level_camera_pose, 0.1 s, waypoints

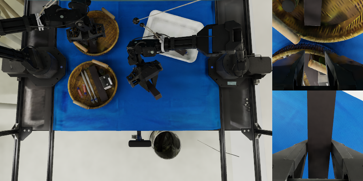R 69 827 114, 39 64 -66, -86 -1 -52, 26. L -204 817 324, -2 100 -1, 98 2 18, 25. Camera 958, 1 99 12, 100 -1 0
R517707278539564434414499448026 L449704331498600499598502518025

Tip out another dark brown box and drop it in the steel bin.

R523705270535572441414499449001 L453702343499600500599501517026
